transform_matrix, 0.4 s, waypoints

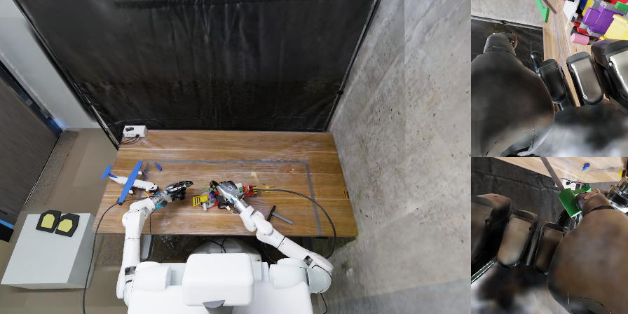R 478 66 183, 40 65 -65, -80 -10 -59, 14, tips -24 -150 235, -24 -171 237, -7 -144 142, 13 -146 138, 32 -150 128. L 511 180 178, 10 -96 27, 56 -17 -81, 27, tips -32 151 231, -33 185 232, -12 152 144, 5 158 133, 24 162 123. Camera -106 -29 1373, 55 -2 -83, -2 -100 2
right matrix: 0.445 -0.803 0.397 0.478 -0.753 -0.096 0.651 0.066 -0.485 -0.588 -0.647 0.183; gripper: 0.014; thumb: -0.024 -0.150 0.235; index: -0.024 -0.171 0.237; middle: -0.007 -0.144 0.142; ring: 0.013 -0.146 0.138; little: 0.032 -0.150 0.128
left matrix: -0.825 0.556 0.101 0.511 -0.231 -0.169 -0.958 0.180 -0.516 -0.814 0.268 0.178; gripper: 0.027; thumb: -0.032 0.151 0.231; index: -0.033 0.185 0.232; middle: -0.012 0.152 0.144; ring: 0.005 0.158 0.133; little: 0.024 0.162 0.123

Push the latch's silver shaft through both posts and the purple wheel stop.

right matrix: 0.493 -0.816 0.303 0.501 -0.695 -0.160 0.701 0.078 -0.523 -0.556 -0.646 0.195; gripper: 0.000
left matrix: -0.825 0.556 0.101 0.511 -0.232 -0.170 -0.958 0.180 -0.515 -0.814 0.269 0.178; gripper: 0.030; index: -0.033 0.184 0.232
